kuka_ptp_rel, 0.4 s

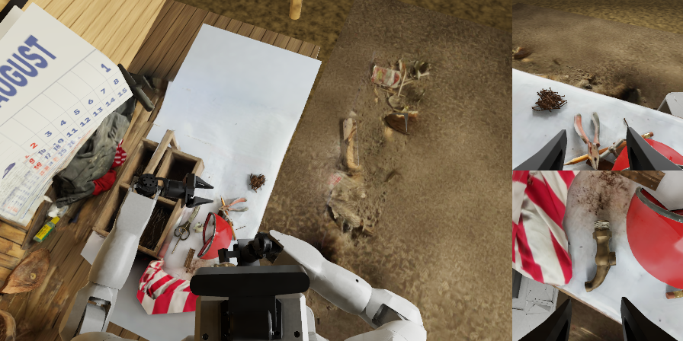R joints -12 -33 53 120 26 -48 69, 305 48 95, -8 48 -88, 99 15 -1, 41. L joints 11 37 -19 -95 16 9 75, 516 135 185, -2 -92 -39, -100 2 0, 49. Camera 72 -8 1340, 42 -1 -91, -3 -100 0

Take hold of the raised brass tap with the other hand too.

END
